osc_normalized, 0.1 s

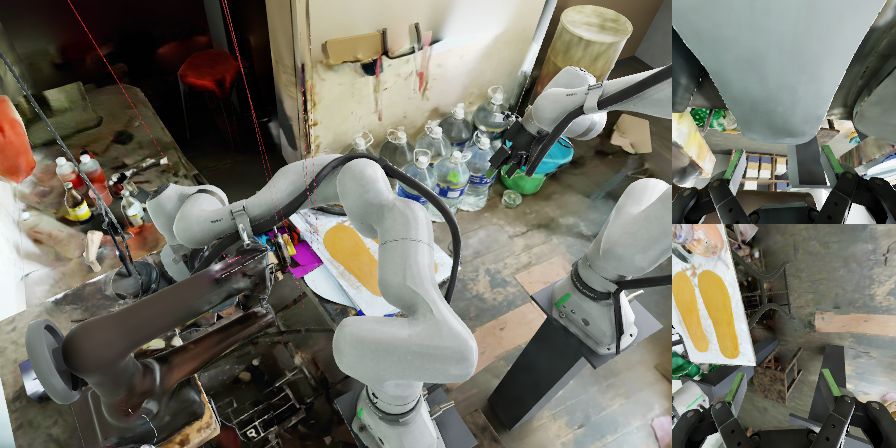R 364 -270 180, 5 41 -91, 0 -91 -41, 90. L 444 544 30, -47 -14 -87, 31 -95 -1, 90. Camera -266 591 1173, 55 -30 -78, -47 -88 1

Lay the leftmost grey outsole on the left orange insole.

[0.000, 0.000, 0.000, 0.000, 0.000, 0.000, -1.00, 0.001, 0.003, -0.017, 0.002, -0.004, -0.002, -0.99]
